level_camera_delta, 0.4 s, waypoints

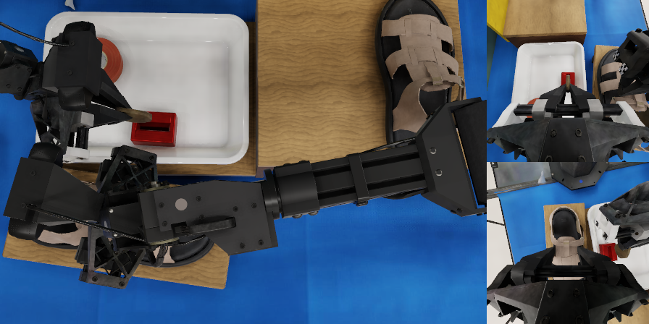R -160 651 70, -45 89 9, 19 0 98, 48. L -143 660 208, 66 75 0, -1 1 -100, 3. Camera 777, 2 98 21, 100 -2 0

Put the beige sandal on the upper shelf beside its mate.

R500503499500500499489 L505508503499499507497
